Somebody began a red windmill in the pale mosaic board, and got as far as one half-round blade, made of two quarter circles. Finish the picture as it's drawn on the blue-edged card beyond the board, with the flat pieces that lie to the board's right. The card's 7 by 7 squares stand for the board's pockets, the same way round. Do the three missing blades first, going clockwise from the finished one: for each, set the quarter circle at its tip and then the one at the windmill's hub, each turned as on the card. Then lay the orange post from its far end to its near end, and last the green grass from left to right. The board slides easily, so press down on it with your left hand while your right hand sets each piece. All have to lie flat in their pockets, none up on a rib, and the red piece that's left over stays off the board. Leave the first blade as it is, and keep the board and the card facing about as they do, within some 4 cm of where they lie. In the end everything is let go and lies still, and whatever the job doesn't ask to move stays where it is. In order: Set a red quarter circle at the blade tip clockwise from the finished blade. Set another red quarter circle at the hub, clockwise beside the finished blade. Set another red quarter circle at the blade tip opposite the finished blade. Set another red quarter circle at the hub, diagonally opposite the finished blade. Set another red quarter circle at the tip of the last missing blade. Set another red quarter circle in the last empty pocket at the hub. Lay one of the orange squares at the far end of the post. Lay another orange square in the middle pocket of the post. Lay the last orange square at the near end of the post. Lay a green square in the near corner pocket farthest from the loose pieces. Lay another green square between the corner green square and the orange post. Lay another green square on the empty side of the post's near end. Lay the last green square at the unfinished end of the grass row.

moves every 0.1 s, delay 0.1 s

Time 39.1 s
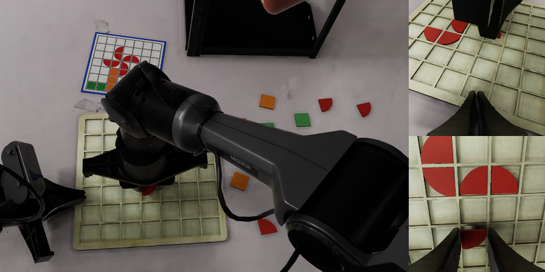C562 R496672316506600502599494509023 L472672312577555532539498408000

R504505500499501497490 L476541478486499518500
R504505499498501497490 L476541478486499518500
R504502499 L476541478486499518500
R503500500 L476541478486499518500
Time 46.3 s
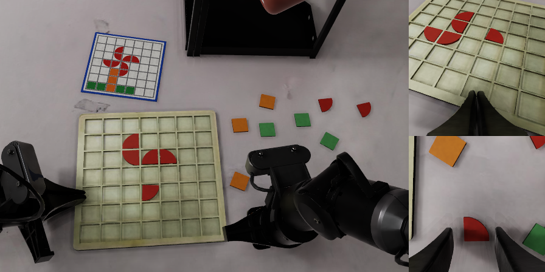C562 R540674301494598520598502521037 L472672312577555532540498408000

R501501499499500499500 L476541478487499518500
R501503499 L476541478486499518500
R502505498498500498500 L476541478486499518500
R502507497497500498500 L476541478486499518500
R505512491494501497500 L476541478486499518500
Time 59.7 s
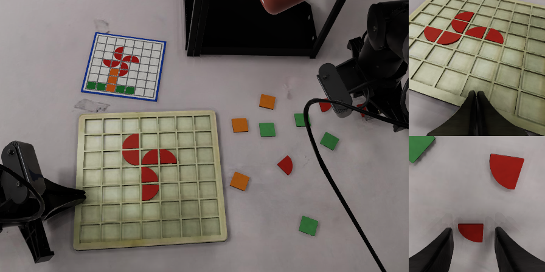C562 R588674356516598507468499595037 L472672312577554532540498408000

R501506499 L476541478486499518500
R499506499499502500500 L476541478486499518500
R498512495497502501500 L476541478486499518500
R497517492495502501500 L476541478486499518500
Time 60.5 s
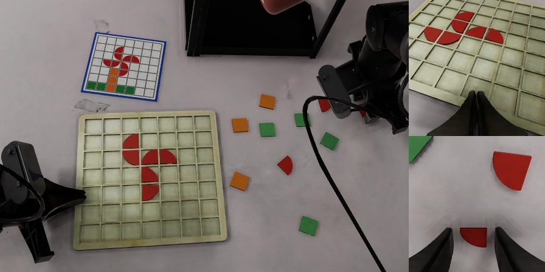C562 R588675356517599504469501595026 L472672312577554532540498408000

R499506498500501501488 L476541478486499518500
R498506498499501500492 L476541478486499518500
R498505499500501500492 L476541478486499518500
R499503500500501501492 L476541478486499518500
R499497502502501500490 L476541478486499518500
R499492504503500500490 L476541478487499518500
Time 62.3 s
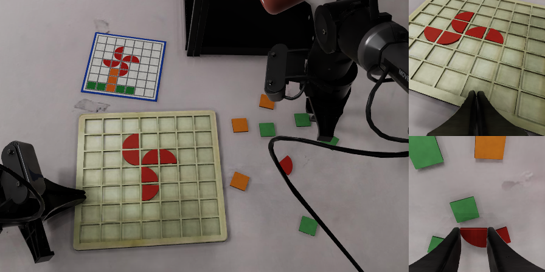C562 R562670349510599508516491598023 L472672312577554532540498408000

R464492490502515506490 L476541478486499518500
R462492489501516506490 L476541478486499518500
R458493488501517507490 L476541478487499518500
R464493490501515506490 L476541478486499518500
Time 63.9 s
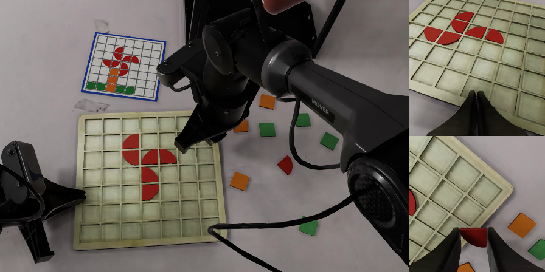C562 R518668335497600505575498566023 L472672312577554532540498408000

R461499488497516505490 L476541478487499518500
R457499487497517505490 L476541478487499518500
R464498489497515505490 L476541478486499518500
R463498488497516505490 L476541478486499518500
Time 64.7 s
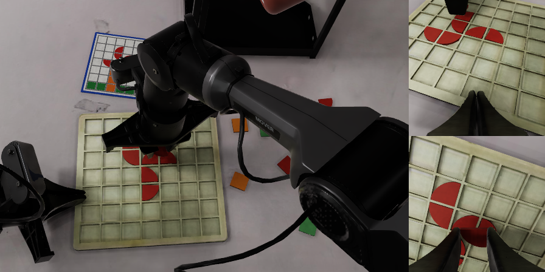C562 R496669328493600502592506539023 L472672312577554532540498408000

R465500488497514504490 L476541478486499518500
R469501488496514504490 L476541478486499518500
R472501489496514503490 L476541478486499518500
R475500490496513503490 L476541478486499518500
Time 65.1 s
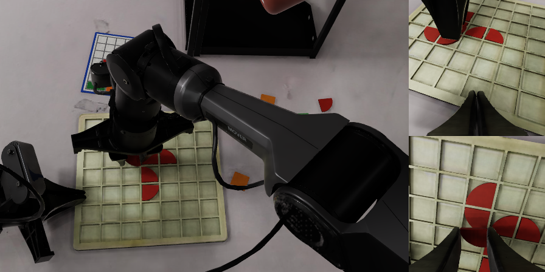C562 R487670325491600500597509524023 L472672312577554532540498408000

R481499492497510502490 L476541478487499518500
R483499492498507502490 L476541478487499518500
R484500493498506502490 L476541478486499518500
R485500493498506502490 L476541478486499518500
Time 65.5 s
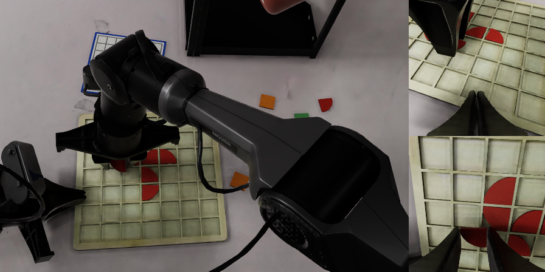C562 R483671324491600499599509514023 L472672312577554532540498408000

R487499493498504502490 L476541478486499518500
R491501494498503501490 L476541478486499518500
R494502495 L476541478486499518500
R495504495 L476541478487499518500
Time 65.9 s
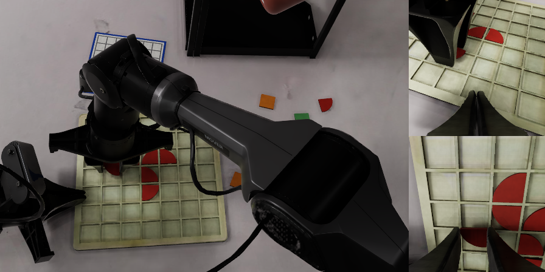C562 R481673323491600498599509510023 L472672312577554532540498408000

R495504495498500501490 L476541478487499518500
R495503495 L476541478486499518500
R495501495 L476541478486499518500
R495500496 L476541478486499518500
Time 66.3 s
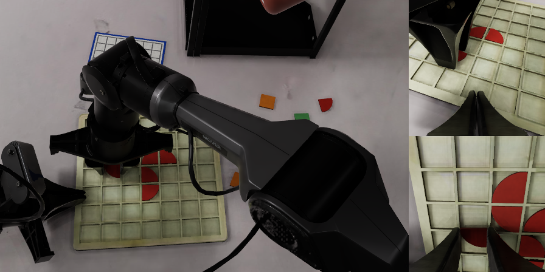C562 R481674323491600498599509510023 L472672312577554532540498408000

R495500496 L476541478486499518500
R495500496 L476541478487499518500
R495500496 L476541478486499518500
R496500497 L476541478486499518500
R498500499 L476541478486499518500
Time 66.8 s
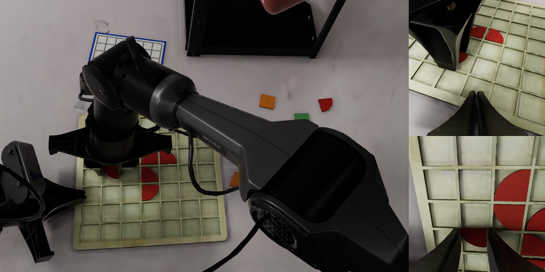C562 R481674322490599497599510509023 L472672312577554532540498408000

L476541478487499518500
L476541478487499518500
R501500502502499500490 L476541478486499518500
R503500504503499500490 L476541478486499518500
R506502500 L476541478486499518500
R509502497502499498490 L476541478486499518500
R511504496500499496490 L476541478486499518500
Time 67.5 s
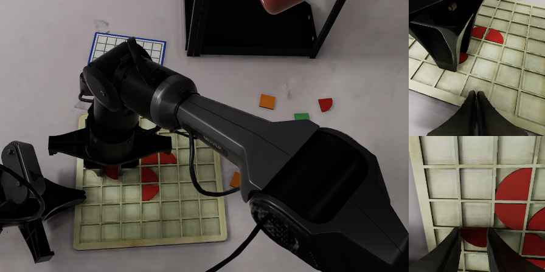C562 R481674322489599498599511509023 L472672312577554532540498408000

R513505495499499495490 L476541478486499518500
R515505495498499494490 L476541478486499518500
R515506495498498494490 L476541478487499518500
R515506492497498494490 L476541478486499518500
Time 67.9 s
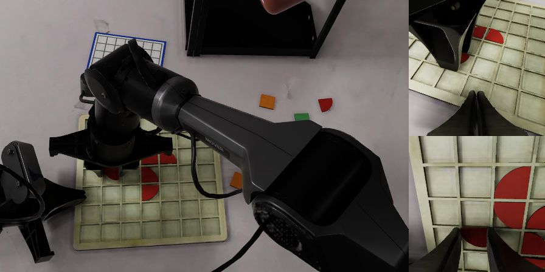C562 R481674322490599498599510509023 L472672312577554532540498408000

R514507489496498494490 L476541478486499518500
R514508488496498494490 L476541478487499518500
R514507489496498494490 L476541478486499518500
R514507490496498494490 L476541478486499518500
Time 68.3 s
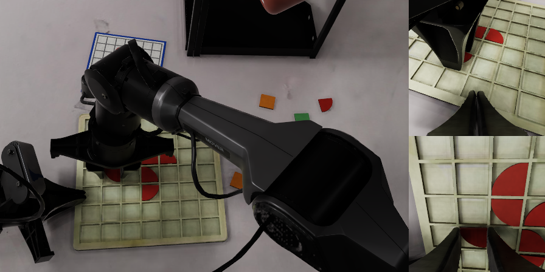C562 R482674321491600497599510510023 L472672312577554532540498408000

R514507491496499494490 L476541478486499518500
R513507491497499494490 L476541478487499518500
R513507491497499494490 L476541478487499518500
R513507491496499494490 L476541478486499518500
R513507492497499495490 L476541478486499518500
R512507494497499495490 L476541478486499518500
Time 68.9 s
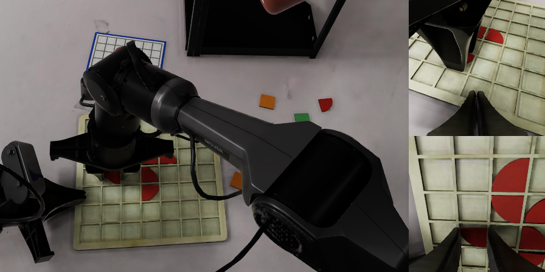C562 R482674321491600496599509510023 L472672312577554532540498408000

R510505494497499496490 L476541478486499518500
R504502497499499498516 L476541478486499518500
R499500500500500500516 L476541478486499518500
R500499500500500500510 L476541478486499518500
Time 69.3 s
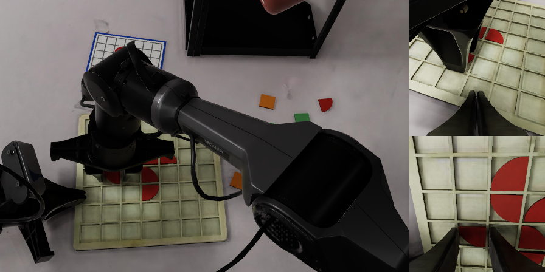C562 R483674319493600494599507510037 L472672312577554532540498408000

R497497504 L476541478486499518500
R497492505 L476541478486499518500
R498487506502501501500 L476541478486499518500
R506485509503497501500 L476541478486499518500
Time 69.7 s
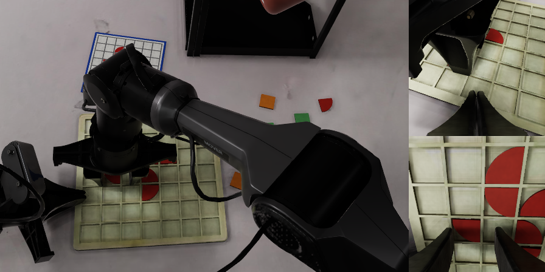C562 R484674318495600493599506510037 L472672312577554532540498408000

R513482513505492503500 L476541478486499518500
R526481515506488502500 L476541478486499518500
R536480518507487502500 L476541478487499518500
R528481519508490504500 L476541478486499518500
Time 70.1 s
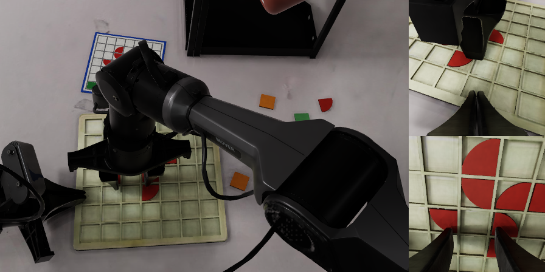C562 R493673318499600491598503521037 L472672312577554532540498408000

R526483521508490505500 L476541478486499518500
R527484523509490505500 L476541478486499518500
R529485524509490505500 L476541478486499518500
R532486524509489504500 L476541478487499518500
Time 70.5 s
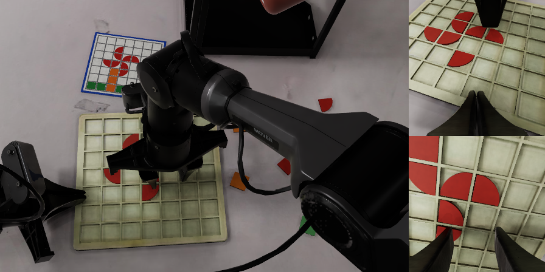C562 R506671319501600491595502532037 L472672312577554532540498408000

R533487524509489504500 L476541478487499518500
R532488524509489504500 L476541478486499518500
R533489524509489504500 L476541478486499518500
R534490525509489503500 L476541478486499518500
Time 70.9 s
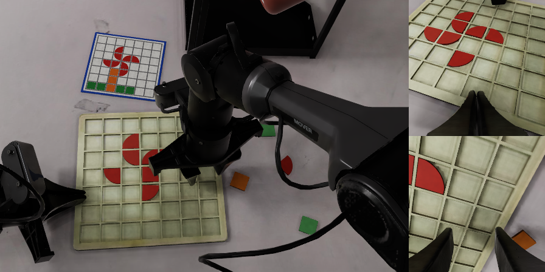C562 R520671321503599490590502544037 L472672312577554532540498408000

R534491524509489502500 L476541478486499518500
R535492524509489502500 L476541478486499518500
R536494524508489502500 L476541478487499518500
R535495524508490502500 L476541478486499518500
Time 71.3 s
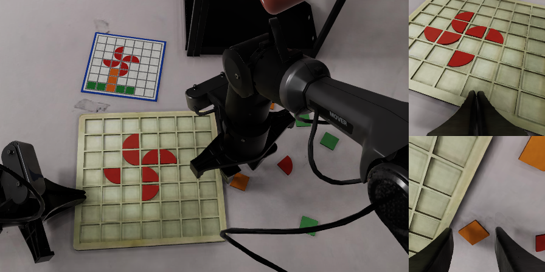C562 R533671323505599490584501555037 L472672312577554532540498408000

R522493523508493502500 L476541478486499518500
R518494522508493502500 L476541478487499518500
R515494521508493502500 L476541478486499518500
R516495520508493502500 L476541478486499518500
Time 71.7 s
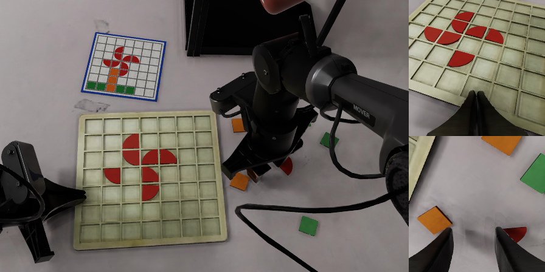C562 R542672324507599488578501562037 L472672312577554532540498408000

R514495520508494502500 L476541478486499518500
R510494521508496502500 L476541478486499518500
R507494520508497502500 L476541478486499518500
R506495520508497502500 L476541478486499518500
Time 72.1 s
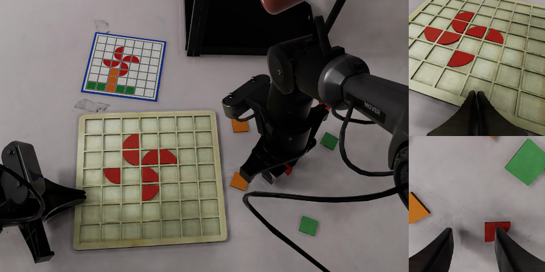C562 R547673324509599488575502567037 L472672312577554532540498408000

R506496519507497502500 L476541478486499518500
R506497519507498502500 L476541478486499518500
R506498518507498502500 L476541478487499518500
R504499518507499502500 L476541478487499518500
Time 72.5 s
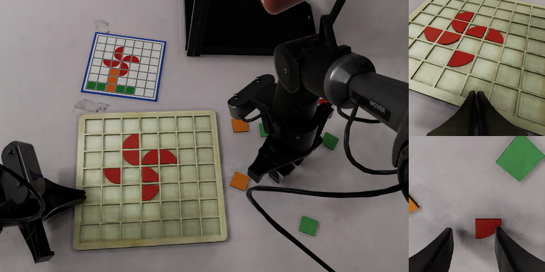C562 R550674325509599487573502569037 L472672312577554532540498408000

R501498518507499502500 L476541478486499518500
R499497518507500502500 L476541478486499518500
R498497518507500502500 L476541478486499518500
R498496519508500503500 L476541478487499518500
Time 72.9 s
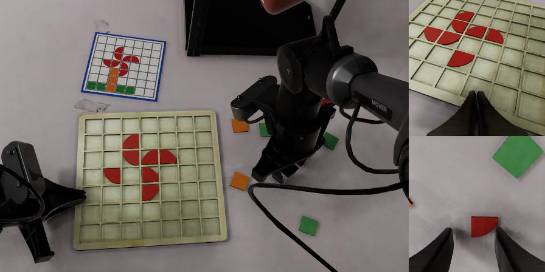C562 R550674325510599487572502570037 L472672312577554532540498408000

R498496519508500503500 L476541478486499518500
R498496517507500502500 L476541478486499518500
R498496512505500502500 L476541478486499518500
R498496507503500501500 L476541478486499518500
R499497503 L476541478487499518500
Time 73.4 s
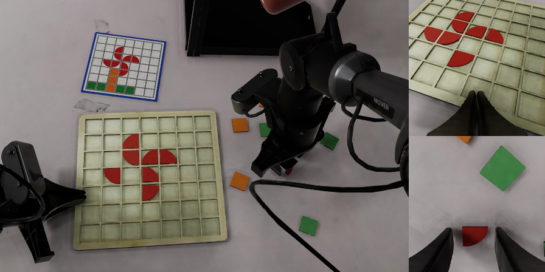C562 R550674328508599492572500570037 L472672312577554532540498408000

R499498501 L476541478486499518500
R499498501 L476541478486499518500
R500498501 L476541478486499518500
L476541478487499518500
L476541478487499518500
L476541478486499518500
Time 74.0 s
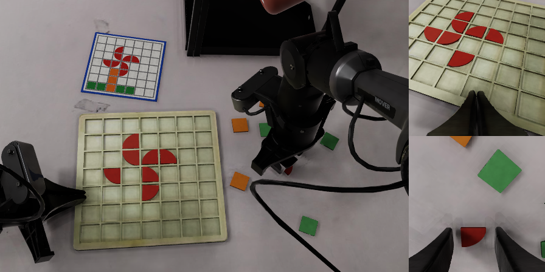C562 R550674329508599493572499570037 L472672312577554532540498408000

L476541478486499518500
L476541478487499518500
R500502499 L476541478486499518500
R500504498499501500500 L476541478486499518500
R501506497498501499500 L476541478486499518500
R501508496497501499500 L476541478486499518500
R501512494496501499500 L476541478487499518500
R501517491494500499500 L476541478486499518500
R501513493495500499500 L476541478486499518500
R501506495497500499500 L476541478487499518500
R501504496498501499476 L476541478486499518500
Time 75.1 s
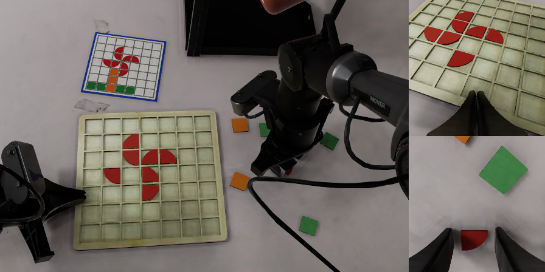C562 R550675328508599491572500570037 L472672312577554532540498408000

R501504497498501500476 L476541478487499518500
R500504497498500500488 L476541478486499518500
R500504497498500500492 L476541478486499518500
R500503497499500500492 L476541478487499518500
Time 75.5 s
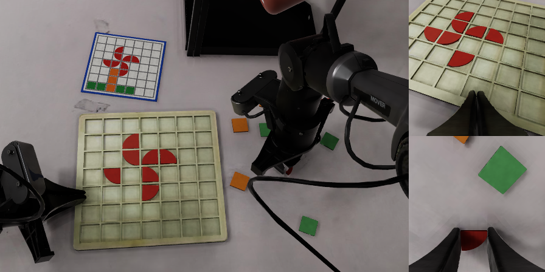C562 R550675328508599491572500570023 L472672312577554532540498408000

R500502498499500500492 L476541478486499518500
R499497500501500500490 L476541478486499518500
R498491502503500501490 L476541478486499518500
R489487503505505501490 L476541478486499518500
R479484504507509502490 L476541478486499518500
R467485502507513502490 L476541478486499518500
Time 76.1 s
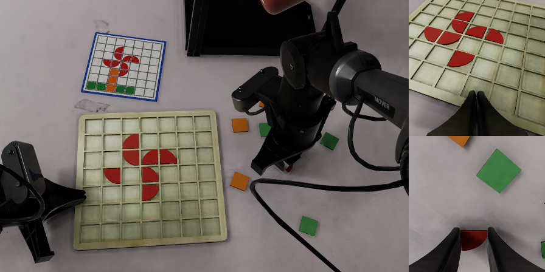C562 R549673329507600494575498567023 L472672312577554532540498408000

R458485500507514502490 L476541478487499518500
R465488499505511502490 L476541478487499518500
R464490498504511502490 L476541478487499518500
R461491498504511502490 L476541478486499518500
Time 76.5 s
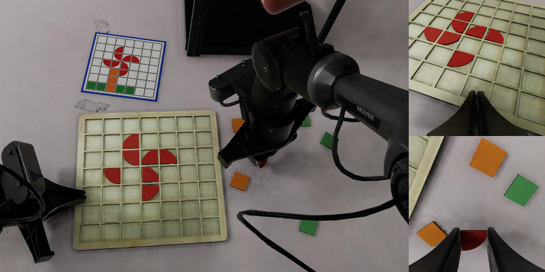C562 R537670329505600500582496556023 L472672312577554532540498408000

R461492498503511502490 L476541478486499518500
R459495495502511501490 L476541478486499518500
R459498493500512500490 L476541478487499518500
R463500492499512499490 L476541478486499518500
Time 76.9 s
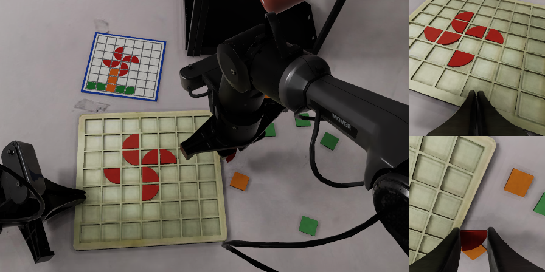C562 R523667329502600504589496545023 L472672312577554532540498408000

R463501492499512499490 L476541478486499518500
R461502492499512499490 L476541478486499518500
R465502492499511499490 L476541478487499518500
R464504491499512499490 L476541478486499518500
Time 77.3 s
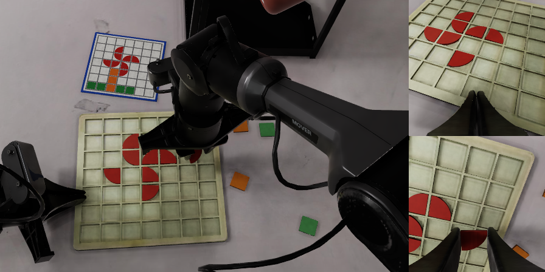C562 R509667328502600505594497533023 L472672312577554532540498408000

R463505491499512498490 L476541478486499518500
R467505492499511498490 L476541478486499518500
R471506492499511497490 L476541478486499518500
R475507492499510497490 L476541478486499518500
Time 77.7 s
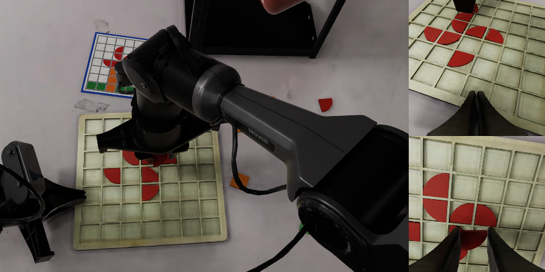C562 R497668326502600505598497521023 L472672312577554532540498408000

R480508493499509497490 L476541478486499518500
R487507493499507497490 L476541478486499518500
R490507494499505497490 L476541478487499518500
R492507494499505497490 L476541478487499518500
